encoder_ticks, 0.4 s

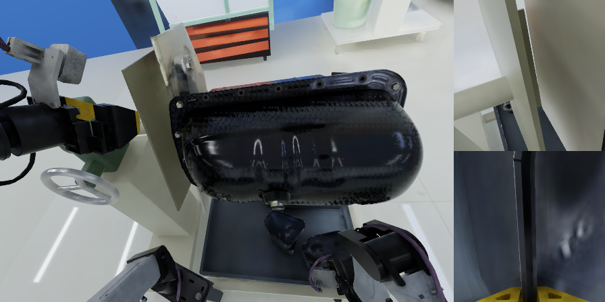R joints 41 177 58 58 6 -82, 265 -105 102, 43 24 -87, 75 45 49, 7. L joints 40 57 102 -85 32 24, 188 352 842, 84 1 -54, 1 -100 -1, 94. Camera 45 29 1031, 50 40 -76, 41 -89 -20
2510,4062,2712,2706,2111,1119,7,2500,2699,3211,1084,2410,2322,94

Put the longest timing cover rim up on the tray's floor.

2512,4096,2725,2748,2117,1132,0,2500,2699,3211,1084,2410,2322,94
